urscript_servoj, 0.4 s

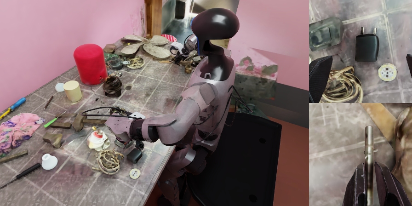R joints -22 -54 -13 27 25 63 29, 282 -404 39, 50 -8 -86, -18 -98 -1, 10. L joints -57 107 -73 0 -28 -22 -71, 188 268 102, -7 -34 -94, -98 19 0, 81. Camera -98 658 769, 32 -65 -69, -89 -45 0
servoj([-0.3777, -0.9505, -0.2216, 0.4652, 0.4364, 1.0972, 0.5006]) # right
rq_move(223) # right
servoj([-0.9868, 1.8600, -1.2788, -0.0037, -0.4860, -0.3812, -1.2369]) # left
rq_move(4) # left

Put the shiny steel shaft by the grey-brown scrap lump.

servoj([-0.3838, -0.8980, -0.1939, 0.5568, 0.4034, 0.9918, 0.4926]) # right
rq_move(255) # right
rq_move(0) # left
